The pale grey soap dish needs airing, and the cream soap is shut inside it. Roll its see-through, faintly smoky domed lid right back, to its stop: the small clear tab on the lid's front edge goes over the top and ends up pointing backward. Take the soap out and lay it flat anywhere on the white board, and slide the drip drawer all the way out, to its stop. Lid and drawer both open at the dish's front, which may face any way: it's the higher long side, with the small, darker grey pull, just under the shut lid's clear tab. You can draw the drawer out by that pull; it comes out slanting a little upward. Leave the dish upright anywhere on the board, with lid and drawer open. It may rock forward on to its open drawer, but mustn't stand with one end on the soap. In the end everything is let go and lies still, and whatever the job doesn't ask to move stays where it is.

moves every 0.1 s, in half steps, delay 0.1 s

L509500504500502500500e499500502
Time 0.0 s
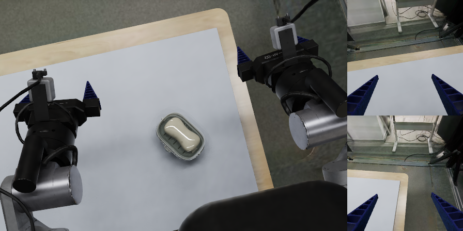C579 R545725337472558576594502534104e580690222 L438726313495557582600500507104e454691192

L536498512498508499500e495500509
L571498521498516499500e486502518
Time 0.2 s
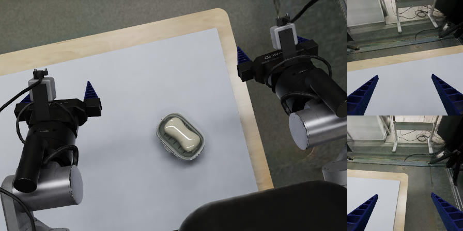C579 R545725337472558576594502534104e580690222 L441726314496557582600499505104e454691193

L604498525497524501500e482500525
L629502520493530502500e479500533
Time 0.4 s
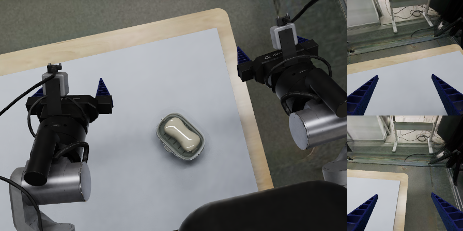C579 R545725337472558576594502534104e580690222 L451725316503558581600499497104e452691196

L646504512492534503500e476500540
L650510496493536508500e473496541
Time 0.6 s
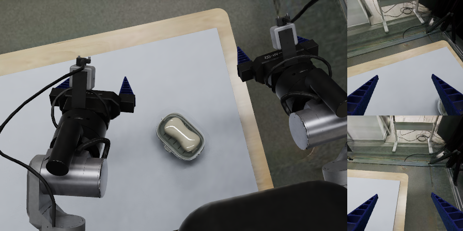C579 R545725337472558576594502534104e580690222 L466726318512560579599500485104e449691200

L648520478489538511500e470494544
L637528461488538515500e469492546
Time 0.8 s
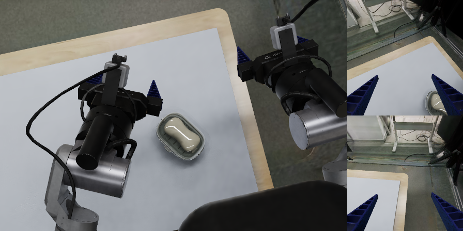C579 R545725337472558576594502534104e580690222 L478727317518563576597502475104e447691203

L619536448490536520500e469490546
L596546435491534524500e468488543
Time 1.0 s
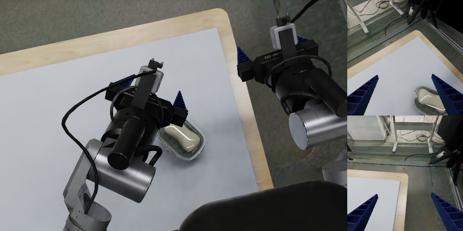C579 R545725337472558576594502534104e580690222 L494731311525568569591507460104e443689209

L571552429490532526500e471486542
L545552429492528527500e472484539
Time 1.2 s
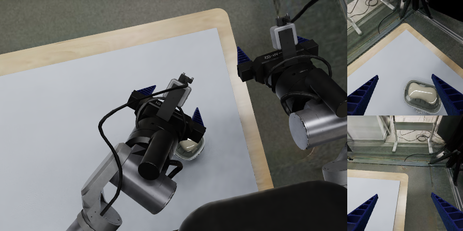C579 R545725337472558576594502534104e580690222 L502736303526573563585514449104e440688213

L521550435494522528500e474484535
L505546442495518524500e478486530
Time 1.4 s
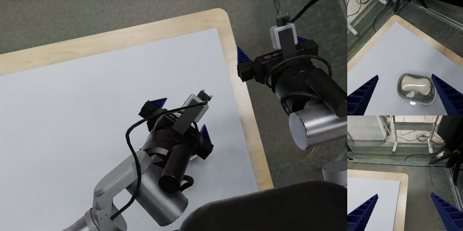C579 R545725337472558576594502534104e580690222 L505741296524577560579520442104e437686216

L497538454498514521500e481486522
L490530466498510516500e485490516
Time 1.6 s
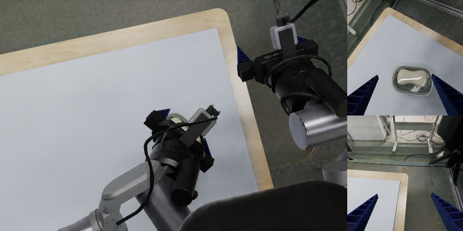C579 R545725337472558576594502534104e580690222 L504745291521579558575526438104e436685219

L493518480498506510500e492494510
L494508493e496496505
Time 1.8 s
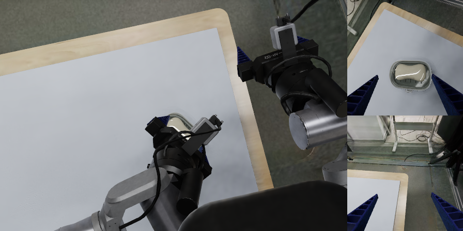C579 R545725337472558576594502534104e580690222 L504747289519580557572528436104e435685220

hold
hold
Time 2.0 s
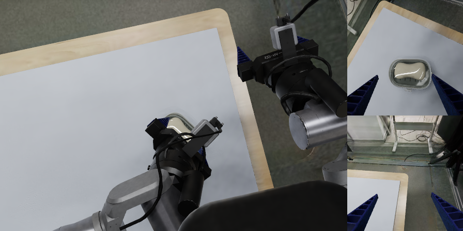C579 R545725337472558576594502534104e580690222 L504747289519580557572528436104e435684220

hold
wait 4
L500510504490502498460
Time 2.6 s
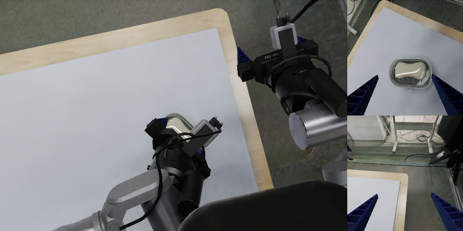C579 R545725337472558576594502534104e580690222 L503748289519580557572528436104e434684221

L503520508477502498460
L503520520477500499460
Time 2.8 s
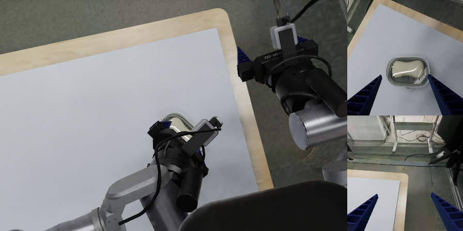C579 R545725337472558576594502534104e580690222 L503751288520585549571522433071e435683224

L505520519477500499460
L502520516475500499460
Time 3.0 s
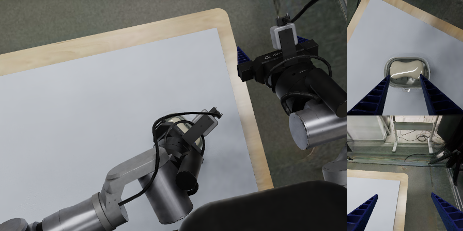C579 R545725337472558576594502534104e580690222 L504753290520589541571515431043e437682229

L502516518475500497467
L502512516475500497482
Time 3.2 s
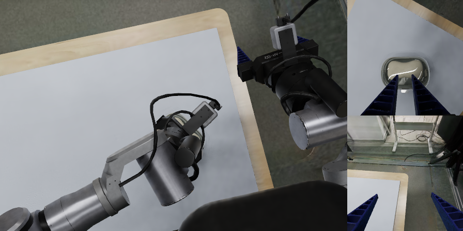C579 R545725337472558576594502534104e580690222 L504755291521592532571508430016e438681233

L501508513477498499494
L506510513487498499500
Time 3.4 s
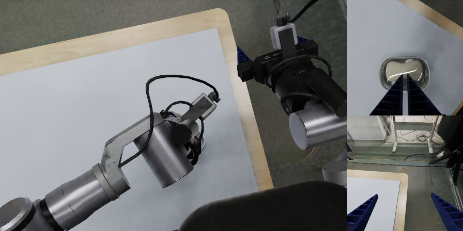C579 R545725337472558576594502534104e580690222 L504756292521595523571501429009e440680237

L508514512
L514520508
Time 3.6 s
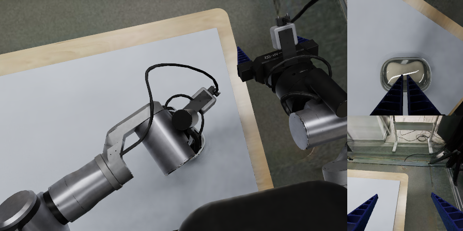C579 R545725337472558576594502534104e580690222 L504758293521595522571500430009e442680238

L517522511
L513528510
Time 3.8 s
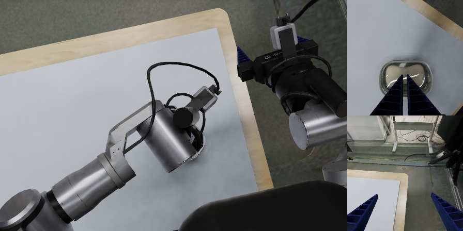C579 R545725337472558576594502534104e580690222 L507760295522595523571500430009e444680239

L509534505
L506540502
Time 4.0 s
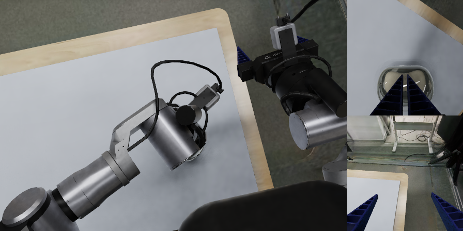C579 R545725337472558576594502534104e580690222 L507763295522595522571500430009e446680239

L509540504e516496513
L509540505e519494516
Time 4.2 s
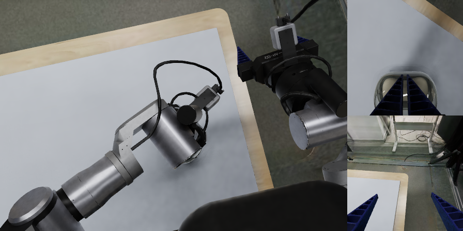C579 R545725337472558576594502534104e580690222 L508767296522595522571500430009e448680240

L508540507
L507534503
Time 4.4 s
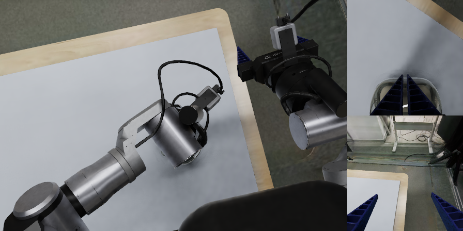C579 R545725337472558576594502534104e580690222 L509771297522595523571500430009e450680241

L506528500
L510508506
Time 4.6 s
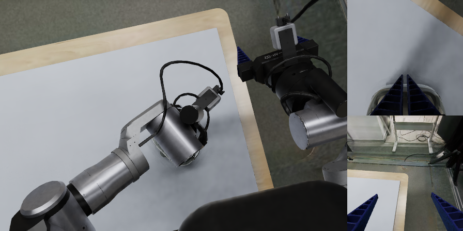C579 R545725337472558576594502534104e580690222 L509774297521595522571500430009e452680242

L515492510
L515466510e491482522
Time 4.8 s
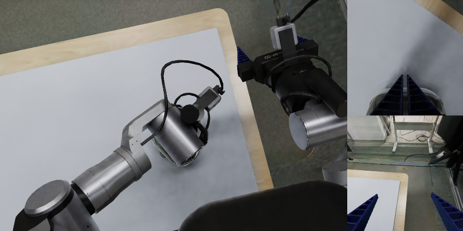C579 R545725337472558576594502534104e580690222 L510774298521595522571500430009e453679243

L510448506e478478524
L499430497
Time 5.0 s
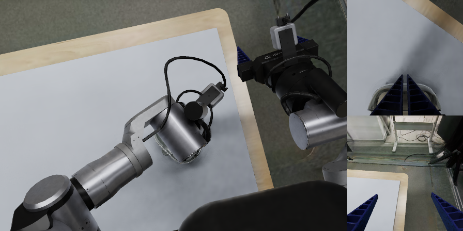C579 R545725337472558576594502534104e580690222 L510769299521595522572500430009e451677245

L493422484
L485436477
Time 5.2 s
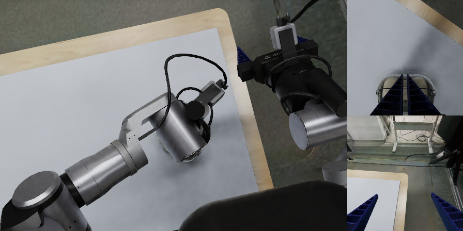C579 R545725337472558576594502534104e580690222 L509761297521595522571501430009e446676245

L480452473
L481474471
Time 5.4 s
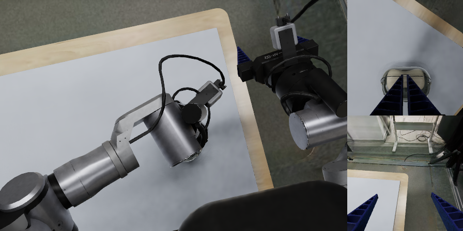C579 R545725337472558576594502534104e580690222 L506756295521595522571501430009e442675244

L487486478
L494494487
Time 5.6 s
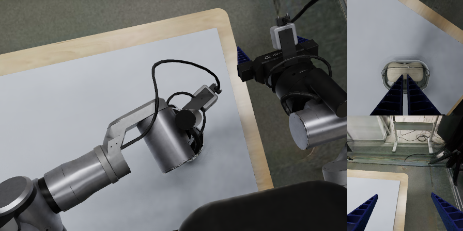C579 R545725337472558576594502534104e580690222 L505755293521595522571501430009e439675243

L500498496
hold
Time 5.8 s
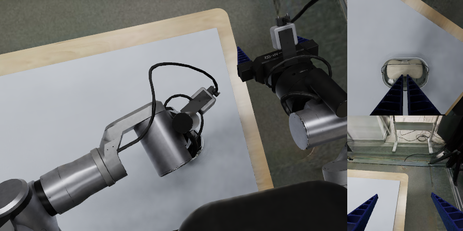C579 R545725337472558576594502534104e580690222 L504755292521595522571500430009e438675243

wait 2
L515514512
L527528525
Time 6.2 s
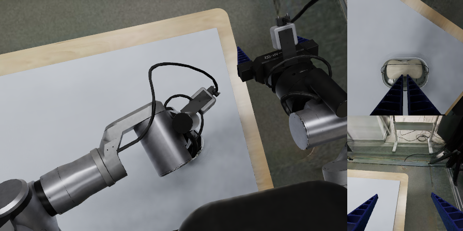C579 R545725337472558576594502534104e580690222 L505756293522595522571500430009e440675243

L520522521
L504514506
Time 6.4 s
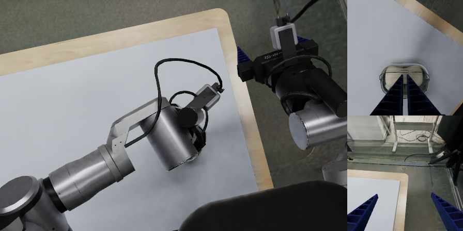C579 R545725337472558576594502534104e580690222 L507758295522595522571500430009e442676244

L508522507
L516532513
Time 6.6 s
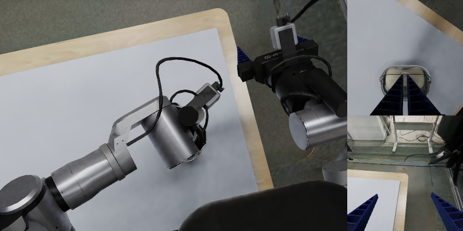C579 R545725337472558576594502534104e580690222 L508760296522595522571500430009e444676244

L516530515
L511524515
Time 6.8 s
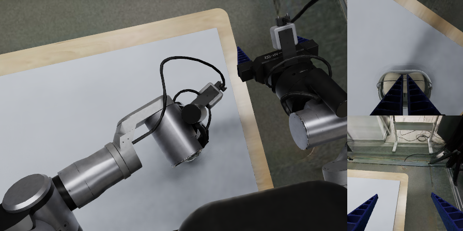C579 R545725337472558576594502534104e580690222 L509764297522595522571500430009e447677245

L510518508
L504516501
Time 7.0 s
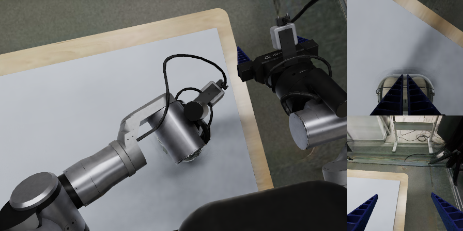C579 R545725337472558576594502534104e580690222 L510766298522595522571500430009e449677245

L501490498499502502540e494486515
L498468495497502503540e486480520
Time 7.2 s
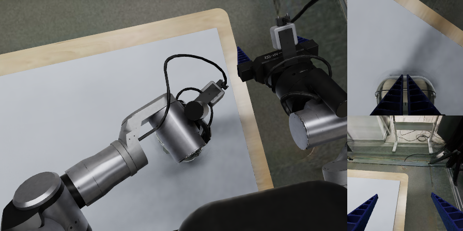C579 R545725337472558576594502534104e580690222 L510766297521595521572499430022e449676246

L485460488499504504540
L473464475497502503540
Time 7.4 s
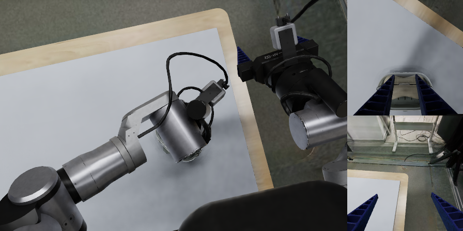C579 R545725337472558576594502534104e580690222 L509761297520596520571500429054e446674247

L469484469497500503540
L472502468497500501533
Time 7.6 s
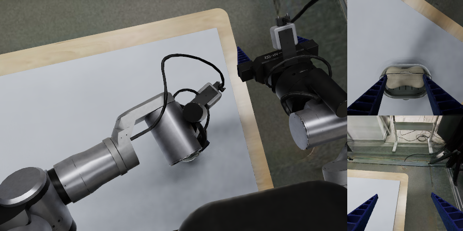C579 R545725337472558576594502534104e580690222 L505759294519596519571500429085e442674246

L483508476497502501518
L495504492499502502506
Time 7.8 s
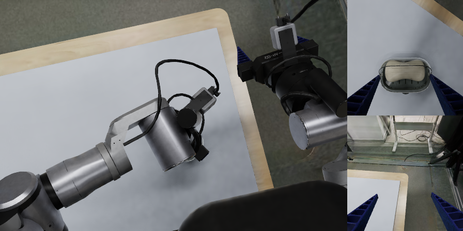C579 R545725337472558576594502534104e580690222 L503760291518597518571500429102e440674245

hold
hold
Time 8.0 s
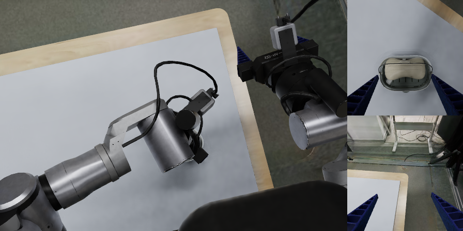C579 R545725337472558576594502534104e580690222 L503760291518597518570500429102e440674245

L504498500
L504498500
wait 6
L505498504500500500460
L512496509500500500460
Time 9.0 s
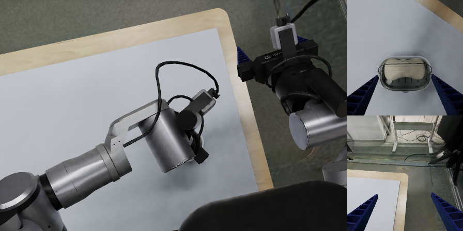C579 R545725337472558576594502534104e580690222 L503760291518597518570500429096e440674245

L514492514500500500460
L514490518500498500460
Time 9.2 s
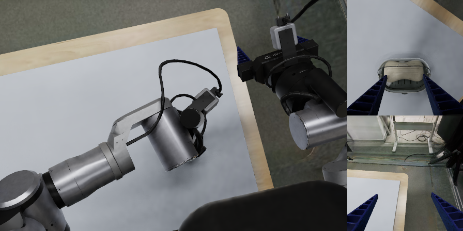C579 R545725337472558576594502534104e580690222 L505759292518597518570500429064e442674246

L512492518500498500460
L511494515500500500468
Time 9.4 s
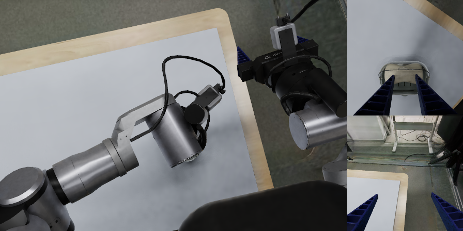C579 R545725337472558576594502534104e580690222 L507758294518597518570500429026e444673248

L505504510500500500483
L500514506500498500495
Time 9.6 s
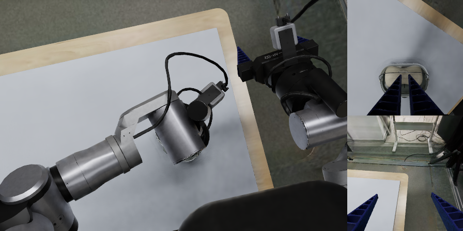C579 R545725337472558576594502534104e580690222 L508758295518597518570500429009e445673248

L505526508
L513536511
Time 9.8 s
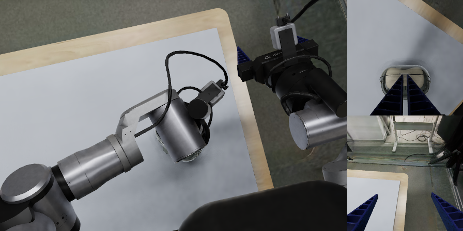C579 R545725337472558576594502534104e580690222 L508760296518597519571500429009e447674248

L511532511
L508524514
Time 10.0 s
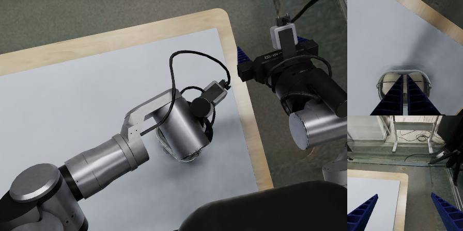C579 R545725337472558576594502534104e580690222 L510764297518597518571500429009e450674249

L505518510e513492511
L499516504e505492510
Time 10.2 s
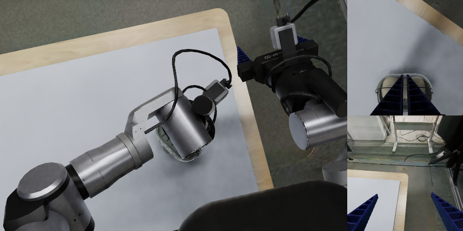C579 R545725337472558576594502534104e580690222 L511765298519597518571500429009e452674249

L491492501500500500540
L491468496500500500540
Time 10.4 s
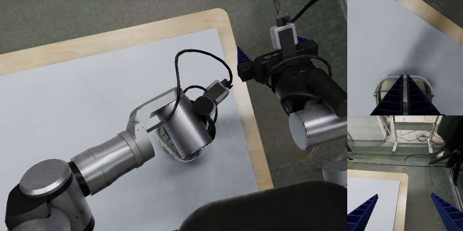C579 R545725337472558576594502534104e580690222 L511766297518597518571500429023e451673250

L484460487500500500540
L473464476501500498540
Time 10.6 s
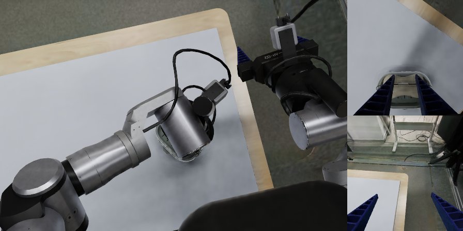C579 R545725337472558576594502534104e580690222 L509761296518597518570500429054e447672250

L465486469501500498540
L468504466500500500533
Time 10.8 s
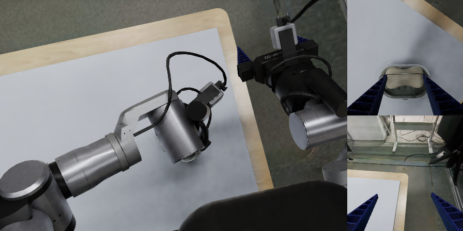C579 R545725337472558576594502534104e580690222 L506759294519596519570500429085e442672248

L481508478500500500518
L492504493500500500506
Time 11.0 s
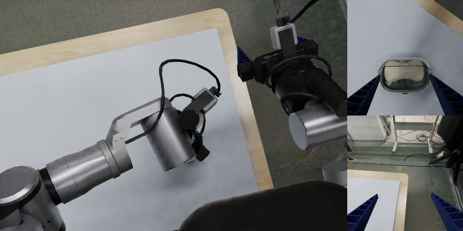C579 R545725337472558576594502534104e580690222 L503760291518597518570500429102e440672247

hold
hold
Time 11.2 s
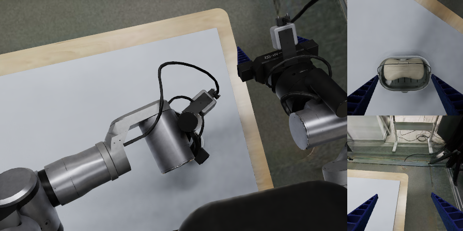C579 R545725337472558576594502534104e580690222 L503760291518597519570500429102e439672247

hold
L502498505500500500460
L507492509500500500460
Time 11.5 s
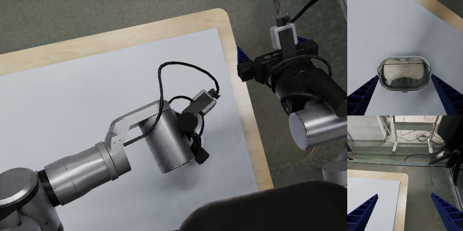C579 R545725337472558576594502534104e580690222 L503760291518597518570500429089e440672247

L514488514500500500460
L515490517500500500460
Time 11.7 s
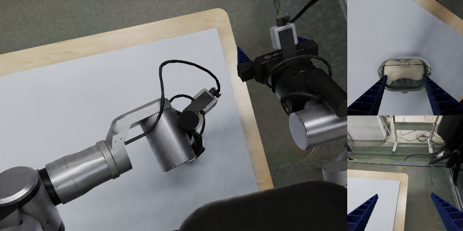C579 R545725337472558576594502534104e580690222 L505759292518597518570500429058e441672248

L515498517500500500460
L513504516500500500468
